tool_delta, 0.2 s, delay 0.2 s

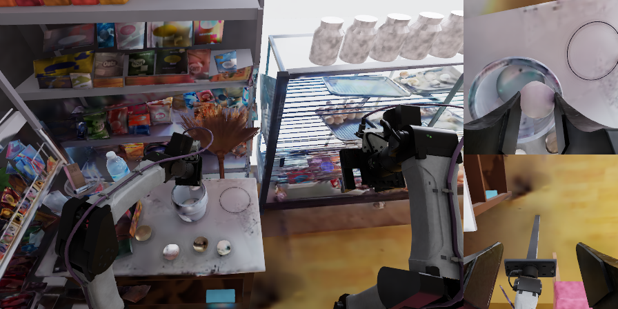R 339 522 382, -1 89 45, 100 1 1, 87. L -144 685 530, 21 81 55, 97 -13 -18, 36. Camera 825, -1 71 70, 100 1 0

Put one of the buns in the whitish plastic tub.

L516488496499507495495
